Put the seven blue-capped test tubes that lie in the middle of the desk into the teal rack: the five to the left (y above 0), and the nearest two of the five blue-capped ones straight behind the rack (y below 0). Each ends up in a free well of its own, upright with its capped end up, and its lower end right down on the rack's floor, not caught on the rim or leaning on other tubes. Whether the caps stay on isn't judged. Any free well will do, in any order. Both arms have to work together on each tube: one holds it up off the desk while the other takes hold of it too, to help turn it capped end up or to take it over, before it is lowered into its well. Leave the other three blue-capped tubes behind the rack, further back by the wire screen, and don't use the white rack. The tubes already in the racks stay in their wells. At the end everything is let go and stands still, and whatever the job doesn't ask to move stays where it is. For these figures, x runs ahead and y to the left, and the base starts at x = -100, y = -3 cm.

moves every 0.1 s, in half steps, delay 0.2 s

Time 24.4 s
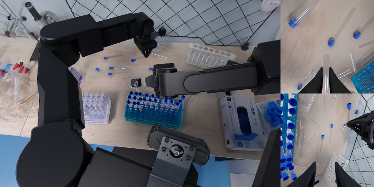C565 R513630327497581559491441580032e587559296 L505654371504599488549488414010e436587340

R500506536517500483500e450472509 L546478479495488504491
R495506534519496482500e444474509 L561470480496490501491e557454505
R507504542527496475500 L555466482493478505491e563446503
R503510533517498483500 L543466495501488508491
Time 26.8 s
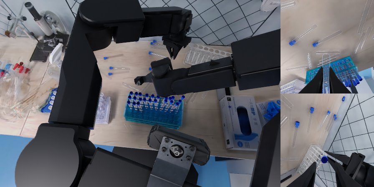C565 R519634343512561579471426561032e577558300 L532645359497596472582486445010e468572341

L503496501
hold
hold
hold
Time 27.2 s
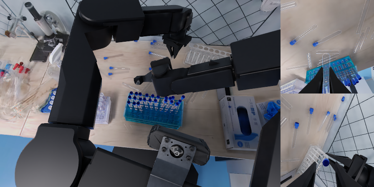C565 R518634343512561579472426561032e577559300 L532644360498596473583486445010e468571340

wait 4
R505504507
R509506512
R519512523
R525516529
R527518527e522524501
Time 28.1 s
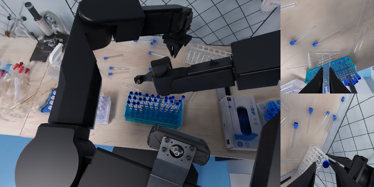C565 R519634345510560579471426560032e578560300 L532644360498596473583486445010e468571340

R525518523e522528501
R516516514
R506502511
R502498506501500502468
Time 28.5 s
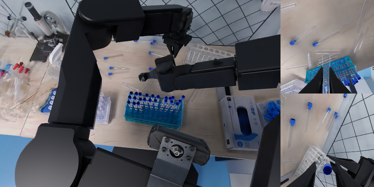C565 R523638349512561578471426561032e581563300 L532644360498596473582486445010e468571340

R501498504501500502468
R503498503500502500482
R503502501500502500490
R501502502500500500490
